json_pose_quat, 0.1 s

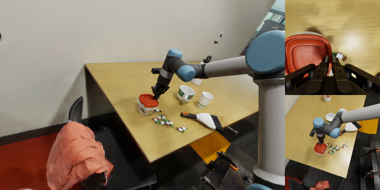R 665 -145 105, -1 0 -100, -28 -96 0, 7. Camera 296 644 661, 42 -71 -56, -71 -64 29
{"arm": {"position": [0.665, -0.145, 0.105], "rotation": [0.002, -0.990, 0.140, 0.004], "gripper": 0.007}}

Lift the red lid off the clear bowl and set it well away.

{"arm": {"position": [0.662, -0.189, 0.146], "rotation": [0.001, -0.990, 0.140, -0.013], "gripper": 0.000}}
